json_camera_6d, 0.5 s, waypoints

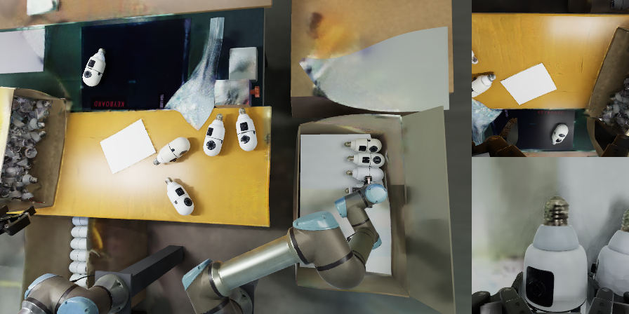R 615 161 1475, 28 7 96, 1 -100 7, 69. L -628 150 912, 18 -40 90, -98 0 20, 88. Camera 1192, -19 -6 -98
{"right": {"position": [0.615, 0.161, 1.475], "rotation": [-0.961, 0.010, 0.276, 0.008, -0.998, 0.066], "gripper": 0.069}, "left": {"position": [-0.628, 0.150, 0.912], "rotation": [0.075, 0.915, 0.396, -0.981, -0.004, 0.196], "gripper": 0.088}}

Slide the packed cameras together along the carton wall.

{"right": {"position": [0.615, 0.144, 1.475], "rotation": [-0.961, 0.009, 0.277, 0.009, -0.998, 0.064], "gripper": 0.029}, "left": {"position": [-0.628, 0.150, 0.912], "rotation": [0.075, 0.915, 0.396, -0.981, -0.004, 0.196], "gripper": 0.088}}
